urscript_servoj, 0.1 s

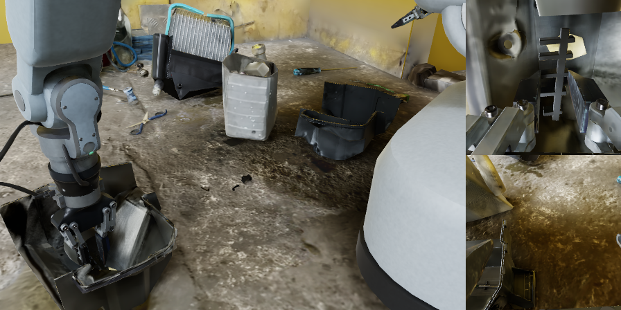R joints -129 58 68 112 39 -7 -25, 260 -460 287, 79 13 -61, 15 -99 -2, 101. L joints -4 -32 101 -67 -105 29 1, 345 486 50, 0 0 -100, -10 -99 0, 23. Camera -142 735 527, 55 -68 -48, -77 -64 0
servoj([-2.2601, 1.0063, 1.1862, 1.9472, 0.6740, -0.1164, -0.4414]) # right
rq_move(0) # right
servoj([-0.0669, -0.5533, 1.7566, -1.1714, -1.8352, 0.4993, 0.0123]) # left
rq_move(197) # left

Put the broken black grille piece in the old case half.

servoj([-0.0443, -0.5739, 1.7571, -1.1416, -1.8389, 0.4849, 0.0231]) # left
rq_move(255) # left
